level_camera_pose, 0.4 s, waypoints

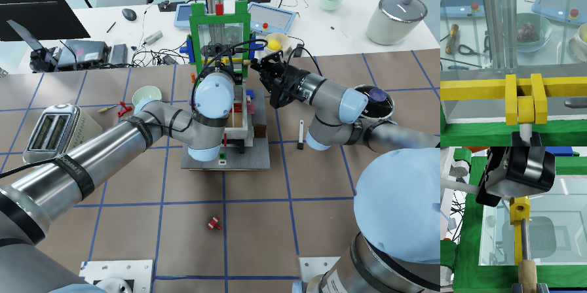R 83 485 501, -69 19 70, 0 -97 26, 13. L -24 517 494, 2 62 79, 100 -1 -2, 8. Camera 795, -5 91 41, 100 6 0
R521621375431519570500403526013 L494629373502562579600499498008

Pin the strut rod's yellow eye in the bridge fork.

R519622375431519570500403526000 L494629373502562579600499498000
